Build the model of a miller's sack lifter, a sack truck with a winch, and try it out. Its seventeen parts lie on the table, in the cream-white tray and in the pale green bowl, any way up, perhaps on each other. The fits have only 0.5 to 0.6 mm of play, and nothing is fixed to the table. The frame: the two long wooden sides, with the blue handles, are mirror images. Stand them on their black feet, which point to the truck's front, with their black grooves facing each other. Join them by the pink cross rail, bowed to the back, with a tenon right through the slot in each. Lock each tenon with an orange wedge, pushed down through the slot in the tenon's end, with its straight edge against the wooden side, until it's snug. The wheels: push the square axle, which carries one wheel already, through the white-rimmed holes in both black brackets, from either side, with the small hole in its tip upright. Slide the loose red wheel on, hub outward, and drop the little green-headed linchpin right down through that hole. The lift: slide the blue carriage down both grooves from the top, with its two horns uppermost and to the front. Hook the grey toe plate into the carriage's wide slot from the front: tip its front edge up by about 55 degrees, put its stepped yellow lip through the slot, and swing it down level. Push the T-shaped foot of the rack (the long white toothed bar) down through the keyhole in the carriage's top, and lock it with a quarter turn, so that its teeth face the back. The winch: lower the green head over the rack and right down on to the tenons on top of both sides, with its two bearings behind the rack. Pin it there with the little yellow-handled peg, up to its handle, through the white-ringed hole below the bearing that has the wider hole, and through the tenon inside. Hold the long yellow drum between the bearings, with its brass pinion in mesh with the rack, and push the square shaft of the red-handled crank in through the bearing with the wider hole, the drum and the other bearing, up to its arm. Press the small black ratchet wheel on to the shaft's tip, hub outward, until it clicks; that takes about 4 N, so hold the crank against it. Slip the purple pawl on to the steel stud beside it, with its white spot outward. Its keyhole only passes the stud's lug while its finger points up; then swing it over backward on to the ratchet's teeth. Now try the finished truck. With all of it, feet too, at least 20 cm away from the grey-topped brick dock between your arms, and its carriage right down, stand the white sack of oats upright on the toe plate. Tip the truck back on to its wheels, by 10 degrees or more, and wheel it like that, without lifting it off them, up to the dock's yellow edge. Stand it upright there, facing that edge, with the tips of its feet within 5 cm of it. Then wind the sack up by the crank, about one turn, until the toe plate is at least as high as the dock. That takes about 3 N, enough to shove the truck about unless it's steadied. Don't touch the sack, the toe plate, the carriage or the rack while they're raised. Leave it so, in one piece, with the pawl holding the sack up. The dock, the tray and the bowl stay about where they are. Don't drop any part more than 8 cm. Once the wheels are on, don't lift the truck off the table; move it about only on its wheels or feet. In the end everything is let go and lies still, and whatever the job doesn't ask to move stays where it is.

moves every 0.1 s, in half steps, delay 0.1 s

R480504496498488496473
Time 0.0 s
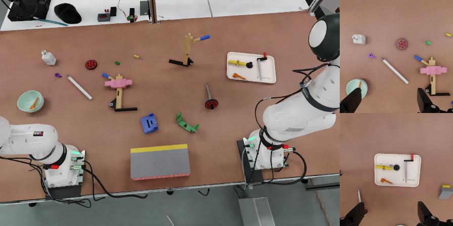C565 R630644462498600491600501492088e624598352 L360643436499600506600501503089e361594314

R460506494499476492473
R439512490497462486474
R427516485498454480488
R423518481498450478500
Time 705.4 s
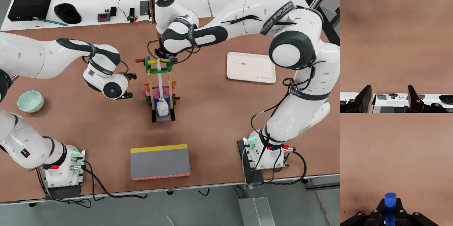C565 R497712424502600505599498512019e593608360 L436727413492571570401500488062e376597321

R503498426498504504490
R503498426498504504490
R501496426498504504490
R499496446496504504490
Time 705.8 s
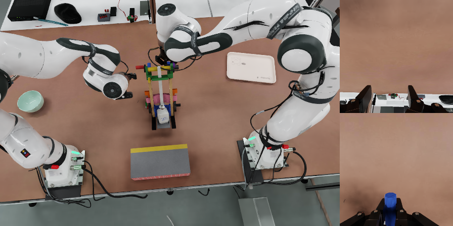C565 R498713414502600505599498512019e595604355 L436727413492571570401500488062e376597321

R498496452496504504490
R498496460495502506490
R497496464495502506490
R497496470498502504490
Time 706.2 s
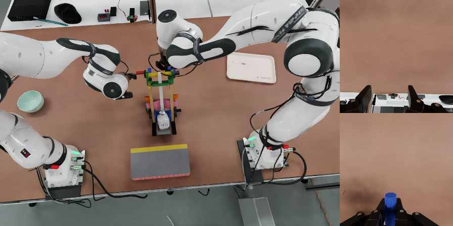C565 R498713406502600505599498512019e597602350 L436727413492571570401500488062e376597321

R495494471
R494494475
R494494477
R494494477496502504490
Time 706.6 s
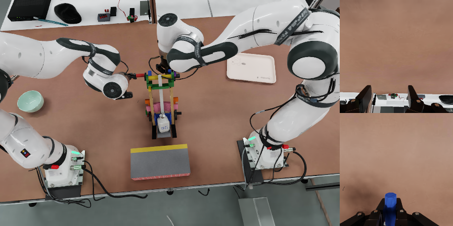C565 R499713402502600505599498512019e598601348 L436727413492571570401500488062e376597321

R494494477496502504490
R494494477496502504490
R494494481496502504490
R493494487496502504490
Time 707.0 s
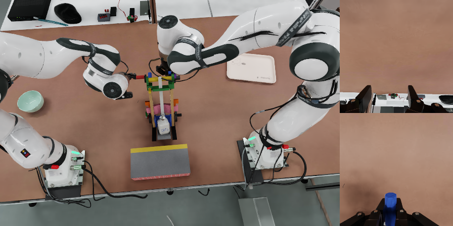C565 R499713399502600505599498512019e598600347 L436727413492571570401500488062e376597321

R493494491496502504490
R492494495496502504490
R492494495496502504490
R492494495496502504490
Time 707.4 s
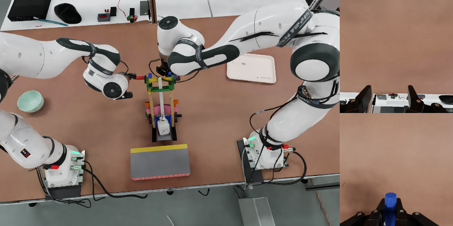C565 R499713399502600505599498512019e599600346 L436727413492571570401500488062e376597321

R492492497
R490492499
R490492501
R490492503
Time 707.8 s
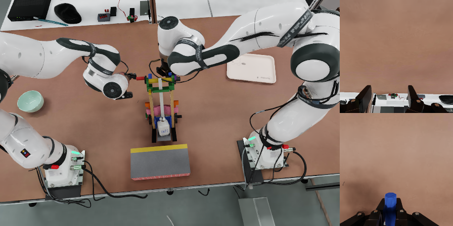C565 R499713398501600503599498511019e599600346 L436727413492571570401501488062e376597321

R492492503
R491492505
R491494505
R491494505
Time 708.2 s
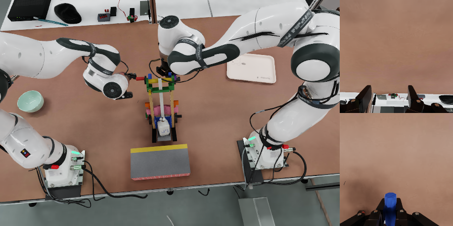C565 R499713398501600503599499511019e599600346 L436727413492571570401501488062e376597321

R494496503
R496498502
hold
hold
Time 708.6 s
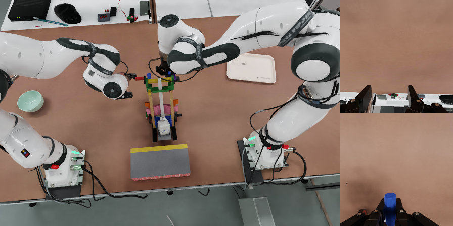C565 R498712398500600503599500511019e599600346 L436727413492571570401501488062e376597321

R500504500
R500504500
R500504500
R500504500
R500504500
R500504500
R500504500
R503498488
R504494476500502500490
R505486466
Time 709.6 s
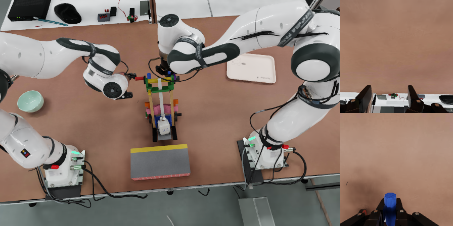C565 R498712398500600503599500511019e599600346 L436727413492571570401501488062e376597321

R508480457
R510474451
R515470449
R518472451
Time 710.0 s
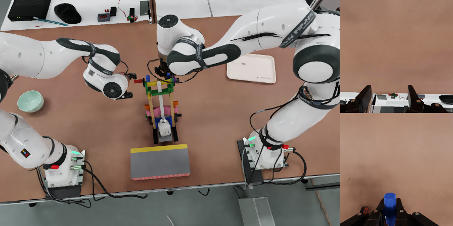C565 R497710394499600502599501512019e600599344 L436727413492571570401501488062e376597321

R520476456
R521480462502504496490
R521486470502506496490
R522488474502506496490
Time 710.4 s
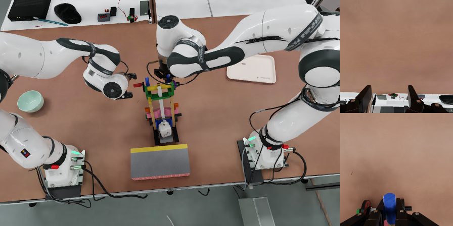C565 R497707389499600502599501513020e601598341 L436727413492571570401500488062e376597321

R522490476502506496490
R522490474502506496490
R523490472504506496490
R522490474504506498490
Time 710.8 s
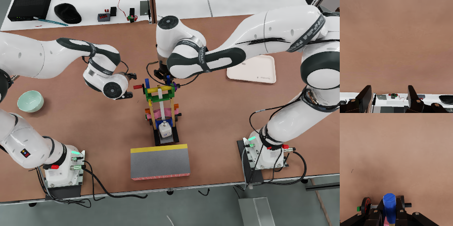C565 R497705387499600502599501512020e602598339 L436727413492571570401500488062e376597321

R522492478504506498490
R522496482502504498490
R519498488502504498490
R519498492
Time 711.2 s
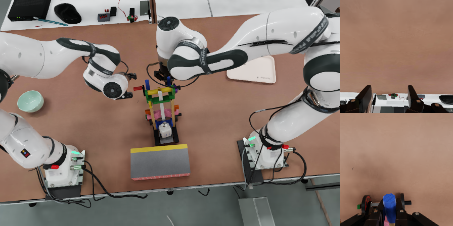C565 R497705385499600502599501512019e603597338 L436727413492571570401500488062e376597321

R519498492
R519500492
R517500493
R514502499
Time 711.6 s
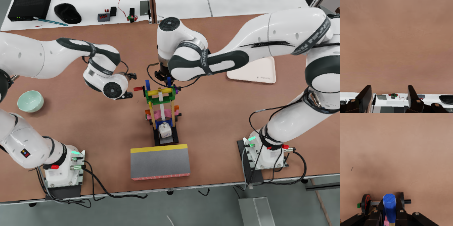C565 R498704384499600502599501511019e603597336 L436727413492571570401500488062e376597321

R512504503
R509506507
R507506509
R507508507
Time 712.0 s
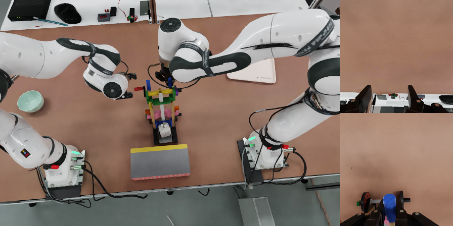C565 R499703383499600503600501510019e604597335 L436727413492571570401500488062e376597321

R506508505
R506510503
R504512500
R504512500
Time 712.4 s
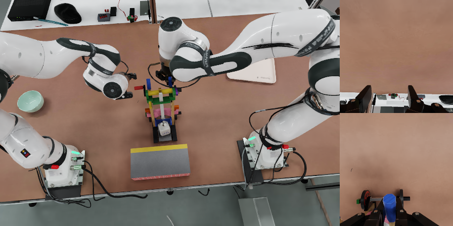C565 R499703384499600503600501509019e604596335 L436727413492571570401500488062e376597321

R504512500
R504512500
R504512500
R505510492500498496490
R505508484
R504508474501500494490
R505506468
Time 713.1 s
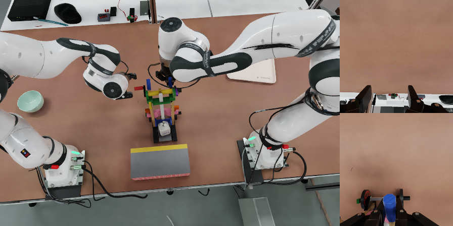C565 R499703383499600504600501509019e605596334 L436727413492571570401500488062e376597321

R504508474
R502508474
R502510476
R502510474
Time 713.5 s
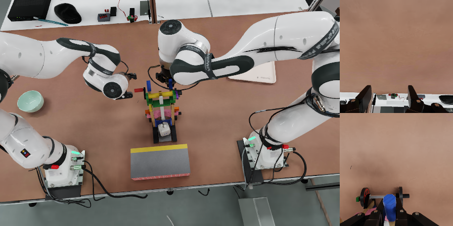C565 R500702381500600505600500509019e605596332 L436727413492571570401500488062e376597321

R500502478
R500492480
R499494484
R499494488
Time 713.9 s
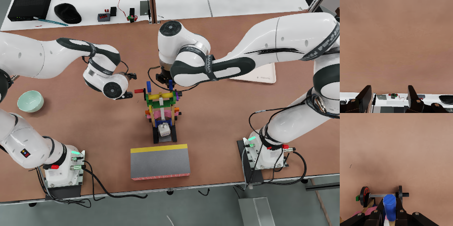C565 R500701379500600505600499509019e606596331 L436727413492571570401500488062e376597321

R497496490
R497496490
R497496490
R497496490
R497496492
R497496494
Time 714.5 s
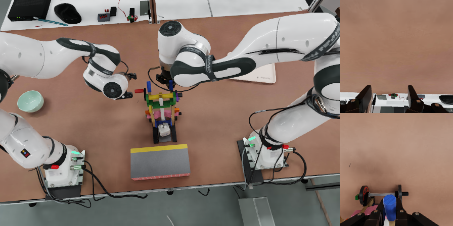C565 R500701378501600505600499509019e606596331 L436727413492571570401500488062e376597321

R494496495
R494496495
R492496497
R492496497
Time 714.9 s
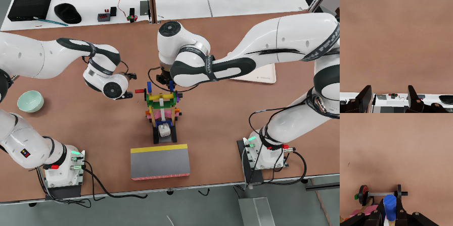C565 R501701378502600504600498509019e606596331 L436727413492571570401500488062e376597321

R492498499
R492498501
R492498501
R492498503
R494500499 L479496512504484496474
